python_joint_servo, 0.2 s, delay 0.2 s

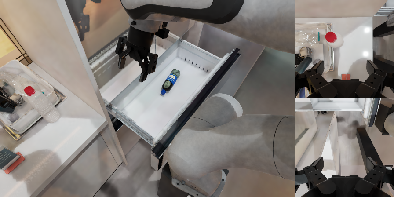R joints -2 -43 -21 -152 11 104 26, 298 -296 599, 0 44 -90, -100 2 1, 85. L joints -11 6 -9 -111 -12 121 32, 555 12 584, 1 -21 -98, -100 1 -2, 85. Camera -10 -4 1098, 34 -42 -84, -78 -62 -1
right.servo_j([-0.034, -0.743, -0.368, -2.653, 0.192, 1.807, 0.450])
right.gripper.move(0.085)
left.servo_j([-0.191, 0.102, -0.151, -1.931, -0.212, 2.105, 0.560])
left.gripper.move(0.085)

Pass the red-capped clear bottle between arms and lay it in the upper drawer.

right.servo_j([-0.021, -0.751, -0.397, -2.650, 0.225, 1.773, 0.424])
left.servo_j([-0.204, 0.208, -0.164, -1.809, -0.236, 2.092, 0.531])
